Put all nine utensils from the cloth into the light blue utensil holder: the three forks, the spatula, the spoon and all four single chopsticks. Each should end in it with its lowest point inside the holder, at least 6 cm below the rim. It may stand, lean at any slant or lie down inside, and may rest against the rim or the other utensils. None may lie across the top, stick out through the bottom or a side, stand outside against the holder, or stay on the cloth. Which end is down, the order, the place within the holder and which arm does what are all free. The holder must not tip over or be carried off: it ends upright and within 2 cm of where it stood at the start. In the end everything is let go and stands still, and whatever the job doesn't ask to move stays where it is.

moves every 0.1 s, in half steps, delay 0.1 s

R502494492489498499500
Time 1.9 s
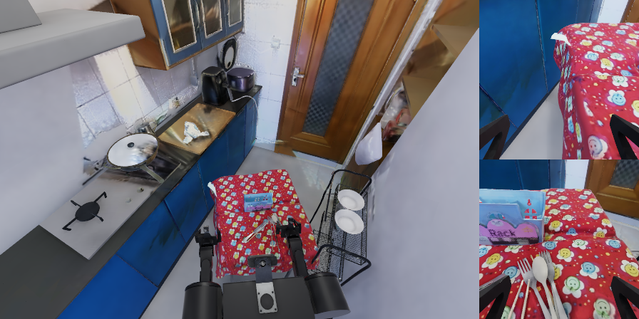C546 R569787399493536593600499508099e588785280 L453791389492539592600500509099e450785268

R503490481478496495500 L502494501
R504466479474494493500 L502494501
R508452480472494493500 L502496501
R508444484475494492500 L499496502
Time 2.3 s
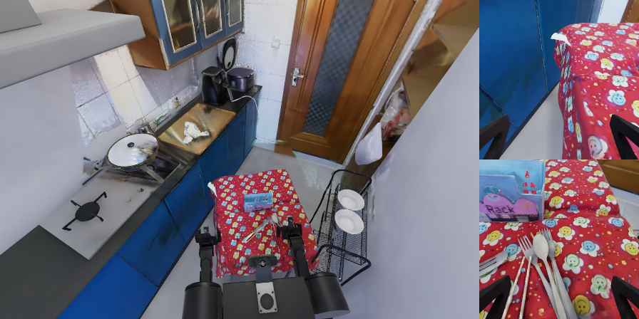C546 R570788394493559580599497510099e590785283 L453791389492539592600500509099e450785268

R506450480475492492500 L499494502
R508454480472492493500
R508456480472492493500
R504454484473492491500
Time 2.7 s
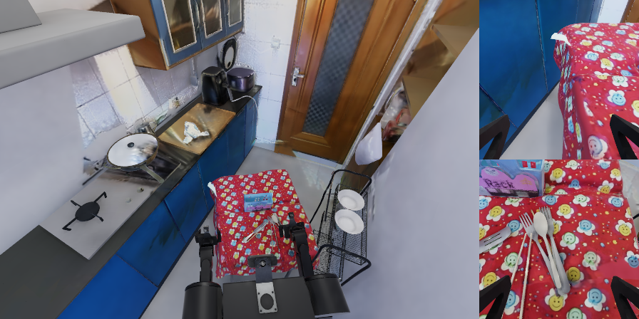C546 R571782388493578562599497515099e599780294 L453791389492539592600500509099e450785268

R503460481471492492500
R499464484472492493500e782284669
R531478471464486470500e757232686
R522488466456488475500e646254667
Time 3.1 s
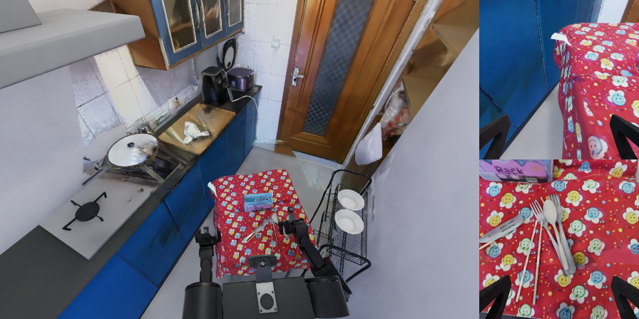C546 R571776386492589545598499518099e623760315 L453791389492539592600500509099e450785268

R508494466454490481500e564304634
R505500482460492482492
R497508496464496486492
R480536512464502491486
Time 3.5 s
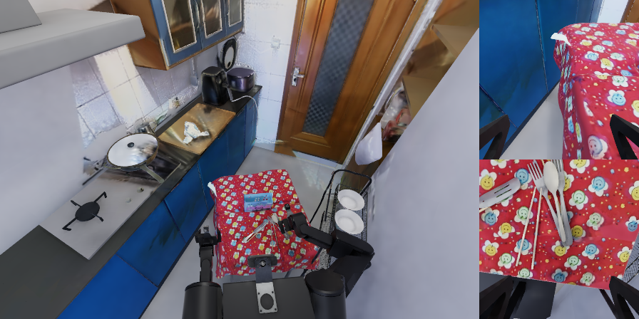C546 R569775381498599515597499524092e634729339 L453791389492539592600500509099e450785268

R468550531471506490490
R464544526478506495495
R470544527479506496488
R472550533479508496488e447494547
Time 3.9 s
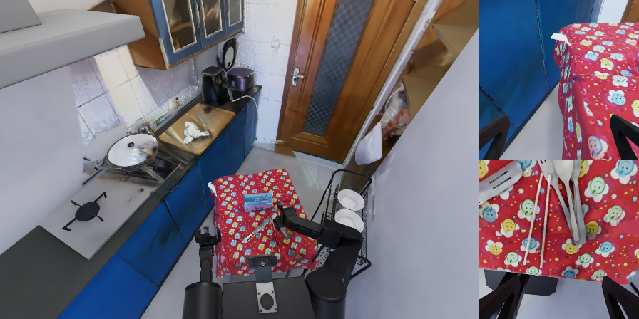C546 R563783385501600498598499521075e625725350 L453791389492539592600500509099e450785268

R463554542482508495494e434496554
R476534530489504495500
R478538525486506497489
R476550526481506497489
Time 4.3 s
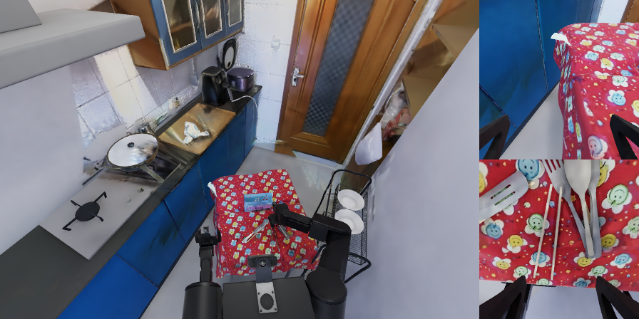C546 R557791391502599488598500518064e615725358 L453791389492539592600500509099e450785268

R468554528482508495495e433496540
R473542518486506497500e444484534
R498530521495502493500
R503530515496504498500
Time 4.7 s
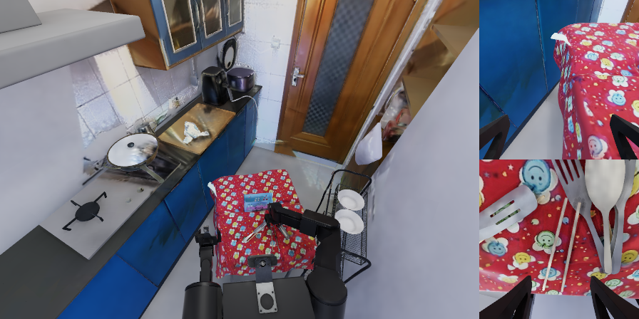C546 R552799395504598479599500516058e606726362 L453791389492539592600500509099e450785268

R498532504496504500500
R495530497494504499500e478490513
R494532490491502500500e476486517
R503522499496498494500
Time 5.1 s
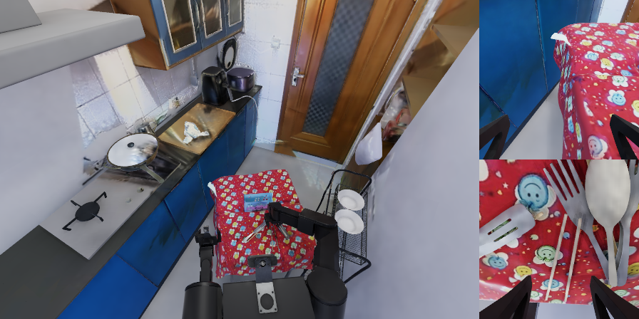C546 R552806394504597475599500515058e603725364 L453791389492539592600500509099e450785268

R498508513
R495512506
R492516503497500501500e481490511
R495514497e480486512
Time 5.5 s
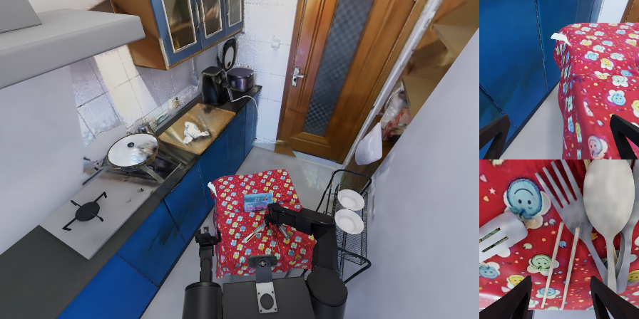C546 R550807396502597475599501513058e601724365 L453791389492539592600500509099e450785268

R503504504
R501498507
hold
hold
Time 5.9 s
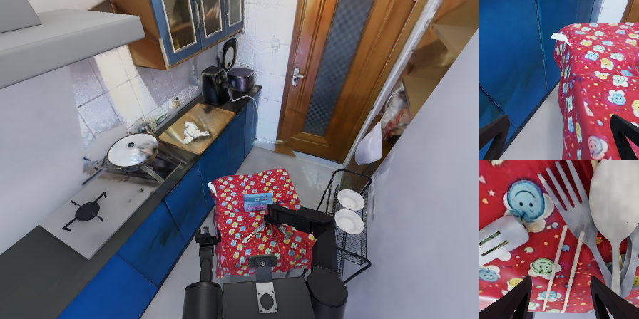C546 R551808397504597476599500514058e600723366 L453791389492539592600500509099e450785268

R496500498
hold
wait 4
R494508495
R488516492
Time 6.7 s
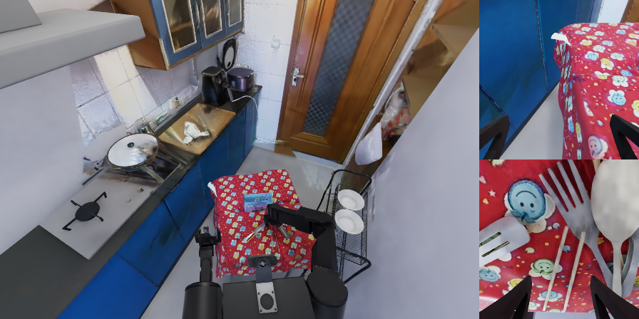C546 R551808397504597476599500514058e599723366 L453791389492539592600500509099e450785268

R489516490
R497518492
R505522491e492502503
R505524489e492502503
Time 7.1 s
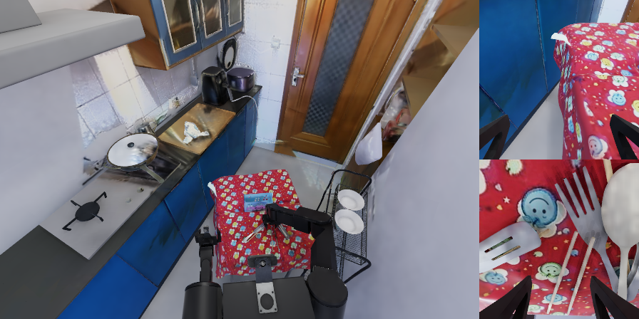C546 R549810397502597476599501513058e597723367 L453791389492539592600500509099e450785268

R506520492
R503514499
R503514499
R503514499
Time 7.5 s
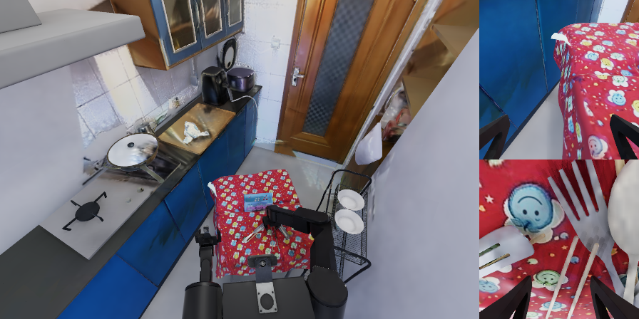C546 R549812396504597475599500514058e596724367 L453791389492539592600500509099e450785268

R502512496
R501512494
R499512493
R500512491e495500502
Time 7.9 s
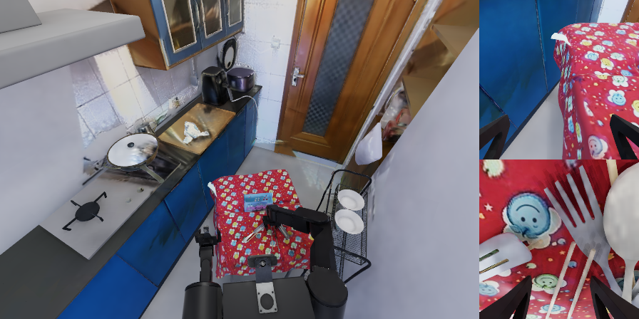C546 R550812397504597476599500514058e596724367 L453791389492539592600500509099e450785268

R500512491e496500500
R505508491
R504508493
R503506495
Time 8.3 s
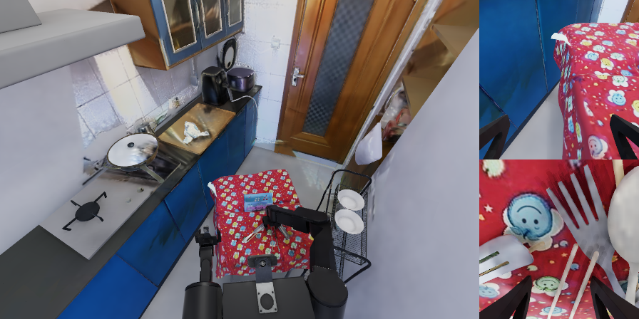C546 R549813397503597476599500514058e596723367 L453791389492539592600500509099e450785268

R503506495
R501506494
R501506494
R503506495
R503506495
R503506495
R503506495498500499460
R503508495498500499460
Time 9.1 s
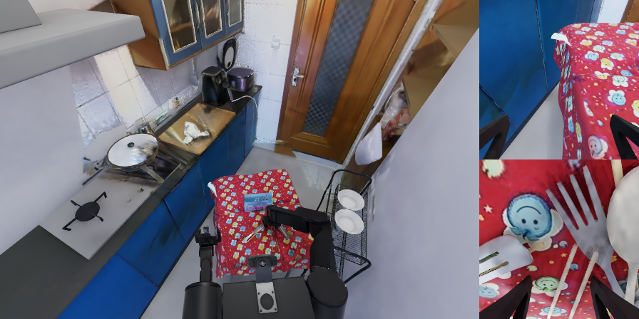C546 R549813397503597476599500515044e596723367 L453791389492539592600500509099e450785268

R504492497498502499460
R502474496498502499476
R500436504511494505494
R491400513525486513494
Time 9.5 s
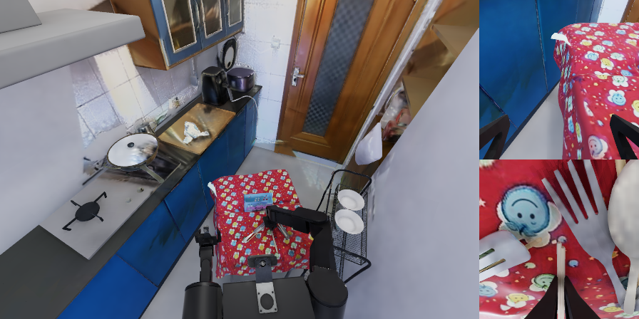C546 R549812394504597475599500515006e598721367 L453791389492539592600500509099e450785268

R492372529534484517494
R482364540536482521494
R478408525524488515494
R487452511510496507494
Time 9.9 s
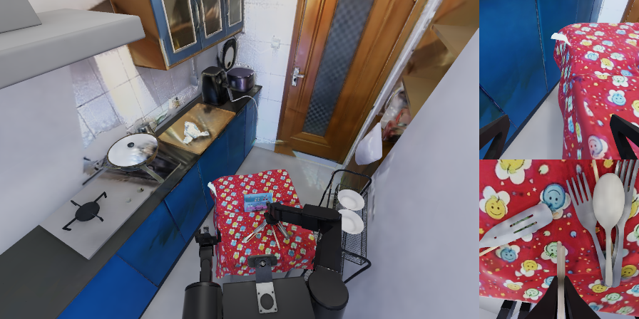C546 R547793398497600493597505524006e606714366 L453791389492539592600500509099e450785268

R495476509
R499478511
R499480511
R499480511
R501484507
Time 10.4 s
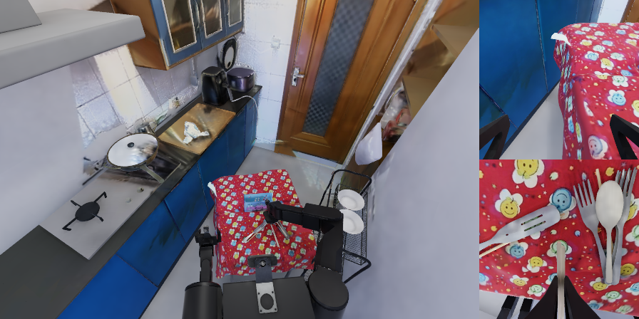C546 R547793397496600493597505525006e607712366 L453791389492539592600500509099e450785268

R502484510
R502488510
R499492506
hold
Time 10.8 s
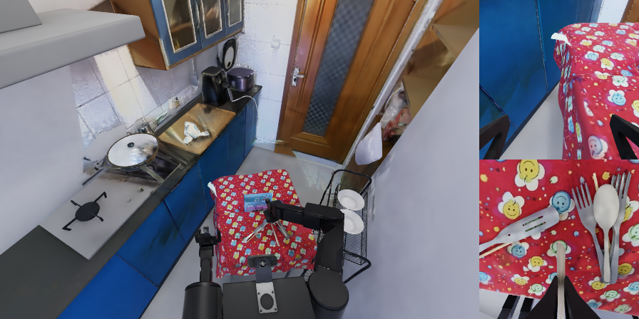C546 R547791398496600494597506525006e608711366 L453791389492539592600500509099e450785268

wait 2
R490484511509494505494
R482470522518490509494
R474454529525486513494
R469448534530484516494
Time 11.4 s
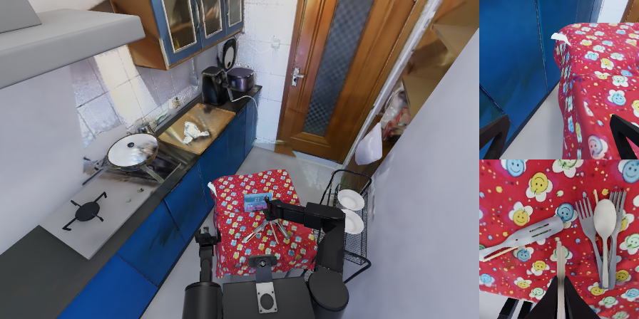C546 R544786403491599506595507531006e609710365 L453791389492539592600500509099e450785268

R467446530530484516494
R468448528528484515494
R467448530528484515494
R467448533528484515494
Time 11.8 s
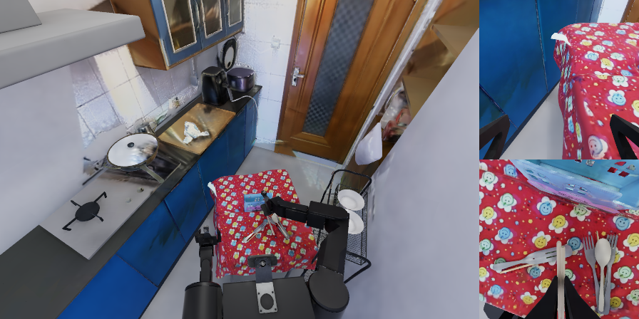C546 R537775410478594526589509544006e612708364 L453791389492539592600500509099e450785268

R467448533528484515494e513506493
R470448532528486515494e513508493
R468454528527486518494
R471464526526484515494
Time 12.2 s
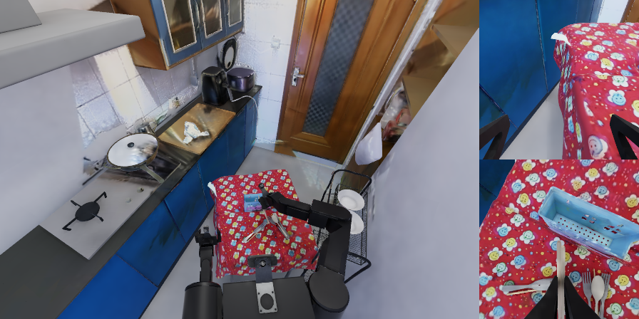C546 R530761419463582544582507556006e614707363 L453791389492539592600500509099e450785268

R472464528527484514494
R475464535527488514494
R474468543527488514494
R475470553527490514494
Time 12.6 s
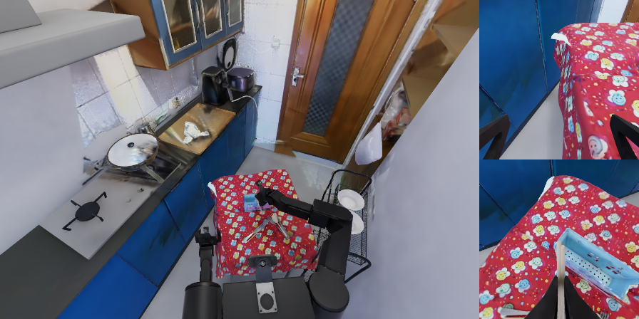C546 R522751424447565554573502569006e614707363 L453791389492539592600500509099e450785268

R473482562523492512494
R464490565521490511494
R467500551514494507494e466524514
R474524550512496506494e462536512
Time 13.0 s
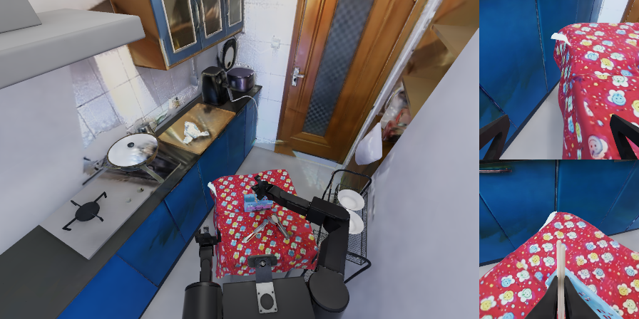C546 R517744435438550560567494574006e611708365 L453791389492539592600500509099e450785268

R473548553512494511494
R478568547504498505494
R492588525
R501594507
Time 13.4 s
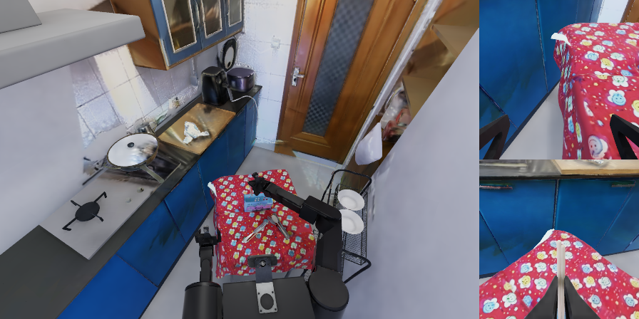C546 R513748443433540562565491576006e605713367 L453791389492539592600500509099e450785268

R504606497495500497494
R499610493493500496494
R498602495493500496494
R495592493e477552493
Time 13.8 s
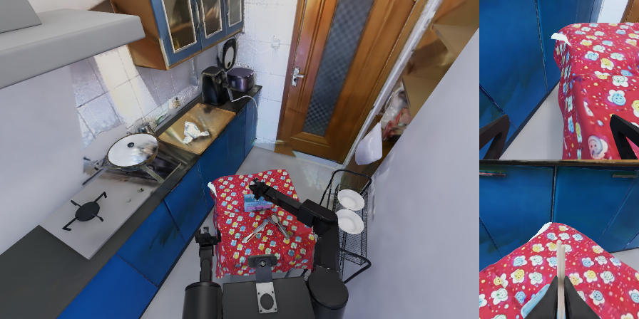C546 R514762444432540562564491576006e603719366 L453791389492539592600500509099e450785268

R496572494495502497494e483542494
R496564494492504503494
R494552495
R496552495
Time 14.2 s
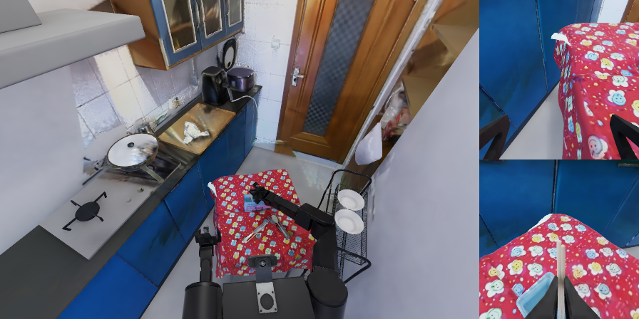C546 R515770444433540563565490575006e601724365 L453791389492539592600500509099e450785268

R494556490
R492554489
R491550491
R490546488
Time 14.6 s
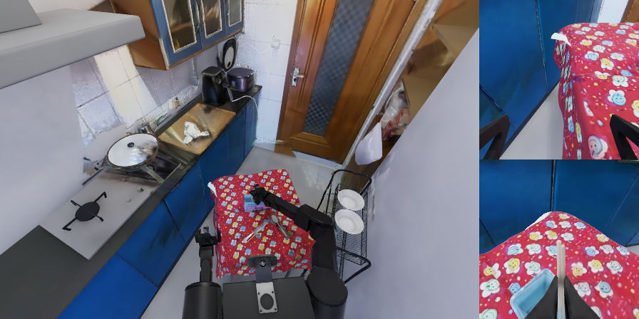C546 R515775444433540563565491575006e600725365 L453791389492539592600500509099e450785268

R492546489
R493548487
R492546489
R491540486495498497516
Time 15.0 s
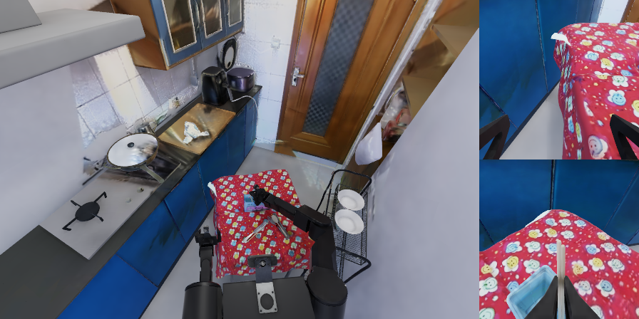C546 R516778444433540563565491575006e599726365 L453791389492539592600500509099e450785268

R490532488496498498516
R490530488496498498513
R492532489
R490530488
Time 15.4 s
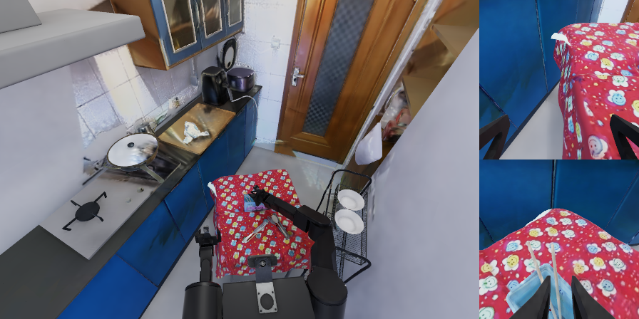C546 R515779444433541562565491576021e598727365 L453791389492539592600500509099e450785268

R492524489
R496512495
hold
hold
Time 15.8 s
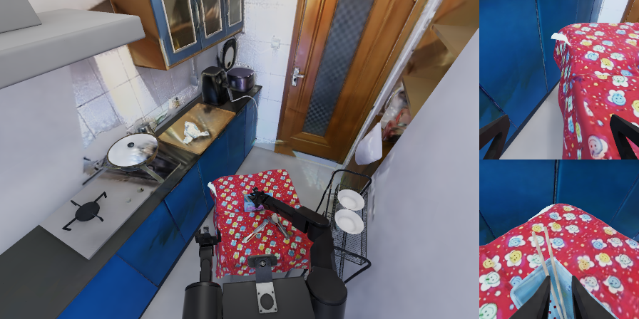C546 R515782443433542561565492576021e597728365 L453791389492539592600500509099e450785268

hold
hold
hold
R511484488493502492500
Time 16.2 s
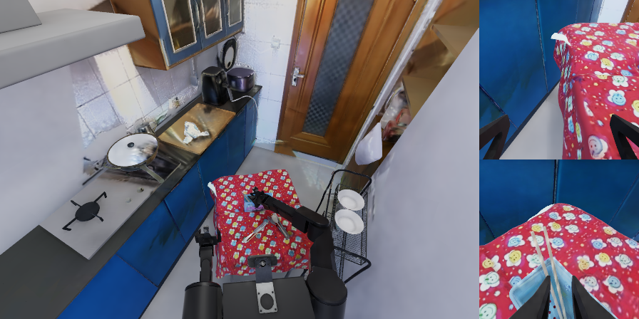C546 R514782443433542561564492576021e598728365 L453791389492539592600500509099e450785268

R523470478485504486500
R525442464480502485500
R541430472481504481500
R541438472482502482500
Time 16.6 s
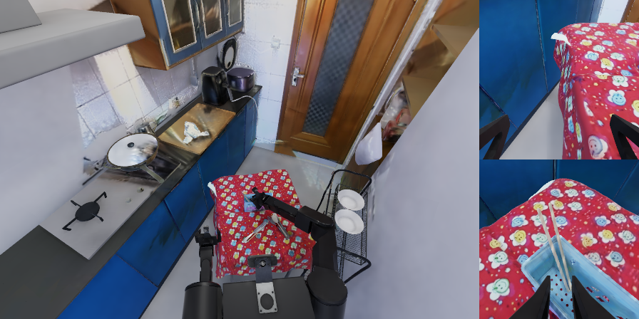C546 R520780436444562555567495574021e602724364 L453791389492539592600500509099e450785268

R538464466478502482500
R540498457474504480500
R544508462477504479500
R545512465477504479500
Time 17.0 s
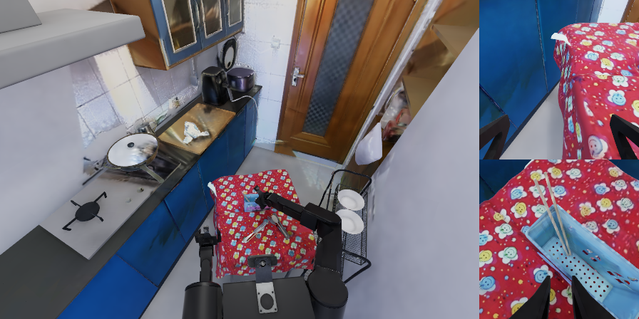C546 R528782428457580542569499573021e607719364 L453791389492539592600500509099e450785268

R548510468478506477500e517490493
R548510468478506477500e514492494
R545514465479506480500
R547518466477506479500
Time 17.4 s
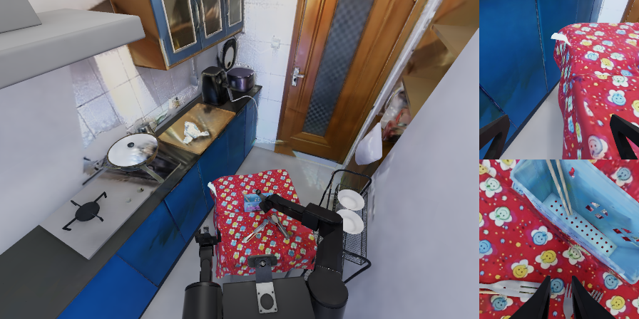C546 R536787421474593527572500569021e608718364 L453791389492539592600500509099e450785268

R549522462475506478500
R550518467475506478500
R551516470475508478500
R551516475476508476500
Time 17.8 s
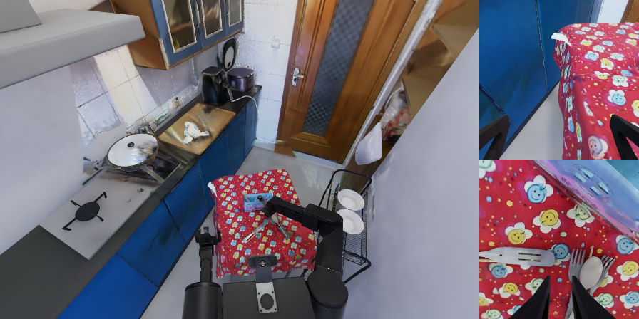C546 R545795411491599507574502567021e608718364 L453791389492539592600500509099e450785268

R550518476476508476500
R548522482478510477500
R533520483481508481500
R520516488487504486500
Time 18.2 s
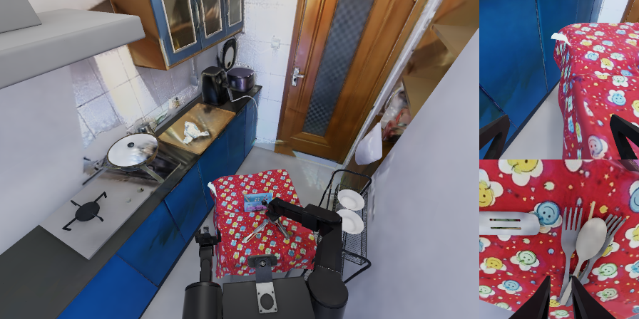C546 R555801405508599489578501563021e606718365 L453791389492539592600500509099e450785268

R512520495491504491500
R507522499494504495500e475488514
R504522500493504496500e472486515
R512512504497500492500
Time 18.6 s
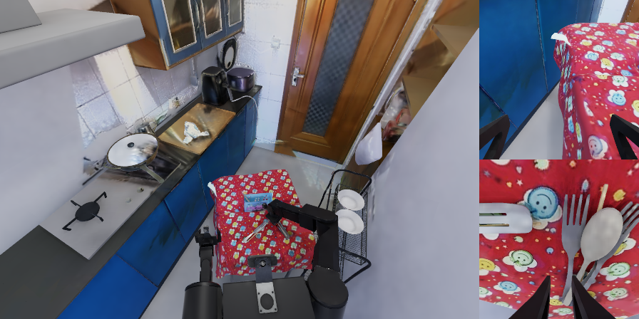C546 R557808401513597481578501562021e602719366 L453791389492539592600500509099e450785268

R504498518502502496500
R501498512501502498500
R499502511499502497500
R502506505e478486511
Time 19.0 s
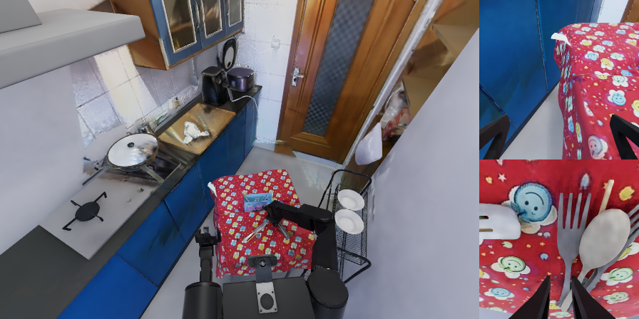C546 R557809403515597481579500561021e599718368 L453791389492539592600500509099e450785268

R503508504496502498500e478482511
R508494511
R504494509
R504494509
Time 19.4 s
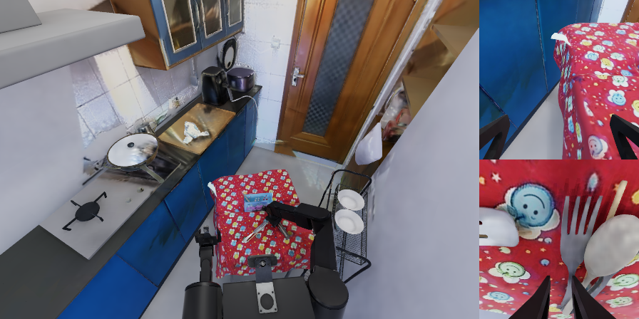C546 R557811402516596479579501561021e596718369 L453791389492539592600500509099e450785268

R505494507
R504494506
R504494506
R504494506
R502494505
R500494504
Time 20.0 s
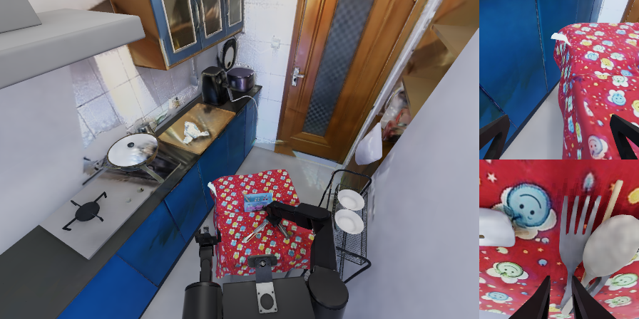C546 R557811402516596479579500561021e596717369 L453791389492539592600500509099e450785268

R500494504
R501496503
hold
hold
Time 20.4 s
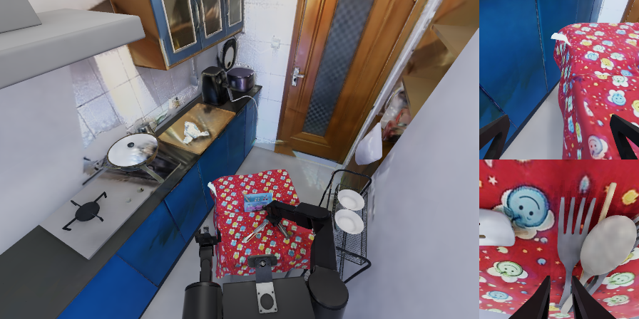C546 R557810403516597479579500561021e596717369 L453791389492539592600500509099e450785268

hold
R505502503502502501500
R510504503
R513508500500502500500
R514510498
R514514498e494496504
